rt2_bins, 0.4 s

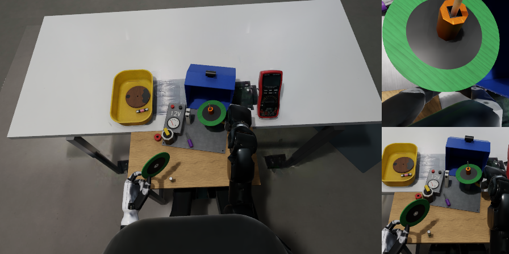R 531 -115 56, 25 29 -92, 95 -24 18, 0, tips -6 97 165, -6 127 173, -16 96 119, -34 97 119, -51 98 109. L 315 147 136, 56 -74 37, 82 55 -14, 2, tips -13 103 167, -14 135 174, 1 103 122, 22 107 121, 38 109 117. Camera 154 -11 853, 40 3 -91, -2 -100 -5

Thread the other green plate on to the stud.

0 128 128 128 128 128 128 255 128 128 128 128 128 128 128 128 128 128 128 128 128 128 128 152 110 136 176 94 128 255 128 128 128 128 128 128 128 128 128 128 128 128 128 128 128
